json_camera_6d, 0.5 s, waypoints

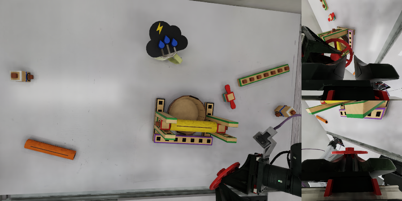R 227 223 562, -75 -6 66, 65 17 74, 29. L 220 270 589, 8 -62 78, -18 76 62, 23. Camera 702, 16 5 -98
{"right": {"position": [0.227, 0.223, 0.562], "rotation": [0.153, -0.984, 0.087, 0.649, 0.166, 0.743], "gripper": 0.029}, "left": {"position": [0.220, 0.270, 0.589], "rotation": [0.980, 0.192, 0.048, -0.180, 0.764, 0.620], "gripper": 0.023}}

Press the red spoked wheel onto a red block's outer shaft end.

{"right": {"position": [0.227, 0.223, 0.562], "rotation": [0.158, -0.982, 0.104, 0.645, 0.182, 0.742], "gripper": 0.017}, "left": {"position": [0.178, 0.285, 0.550], "rotation": [0.981, 0.177, 0.078, -0.193, 0.879, 0.437], "gripper": 0.024}}
